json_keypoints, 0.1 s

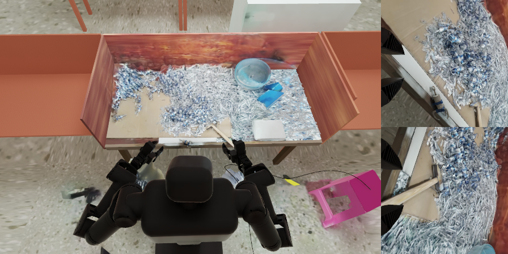R 398 -242 84, 83 24 -50, 31 -95 7, 52. L 396 169 74, 71 -44 -55, -63 -74 -23, 35. Camera -160 10 1251, 50 -2 -87, -3 -100 1
{"right": {"points": [298.3, -270.9, 144.6, 386.9, -208.4, 81.9, 409.3, -276.2, 86.9]}, "left": {"points": [310.7, 220.9, 141.0, 378.4, 148.2, 68.3, 413.1, 188.8, 80.7]}}

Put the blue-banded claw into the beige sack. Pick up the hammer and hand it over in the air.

{"right": {"points": [313.9, -276.9, 152.5, 395.7, -213.3, 82.4, 421.1, -278.8, 88.1]}, "left": {"points": [330.6, 210.3, 150.5, 385.2, 136.2, 68.8, 425.2, 169.9, 83.0]}}
